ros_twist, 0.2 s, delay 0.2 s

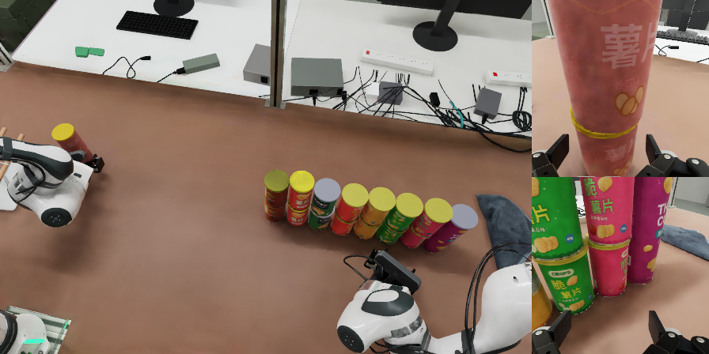R 416 -475 61, 76 -46 -47, -52 -86 0, 88. L 569 596 47, 79 39 -47, 45 -89 1, 88. Camera 34 -155 1083, 49 10 -86, 20 -98 0

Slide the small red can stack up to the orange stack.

right_twist: {linear: {x: 0.000, y: 0.000, z: 0.000}, angular: {x: 0.00, y: 0.00, z: 0.00}}
right_gripper: {position: 0.088}
left_twist: {linear: {x: 0.011, y: 0.006, z: -0.014}, angular: {x: 0.00, y: 0.00, z: 0.00}}
left_gripper: {position: 0.089}
